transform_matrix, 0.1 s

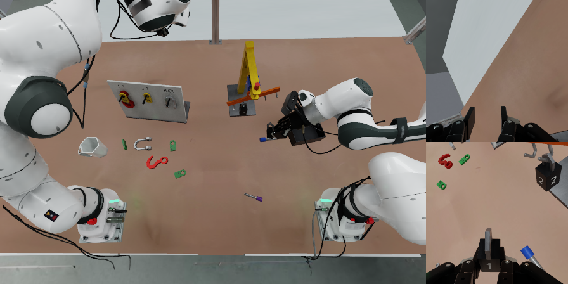R 278 -223 169, -5 56 -83, 83 -44 -35, 27. L 704 284 347, 51 50 -70, -51 -49 -71, 38. Camera -53 19 935, 36 1 -93, -1 -100 -1
right matrix: 0.555 0.830 -0.048 0.278 0.702 -0.437 0.562 -0.223 0.446 -0.346 -0.826 0.169; gripper: 0.027
left matrix: 0.698 -0.506 0.507 0.704 -0.716 -0.487 0.501 0.284 -0.007 -0.712 -0.702 0.347; gripper: 0.038

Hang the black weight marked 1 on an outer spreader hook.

right matrix: 0.458 0.883 -0.102 0.325 0.697 -0.285 0.658 -0.249 0.552 -0.373 -0.746 0.213; gripper: 0.000
left matrix: 0.699 -0.506 0.506 0.704 -0.715 -0.487 0.501 0.284 -0.007 -0.712 -0.702 0.347; gripper: 0.037
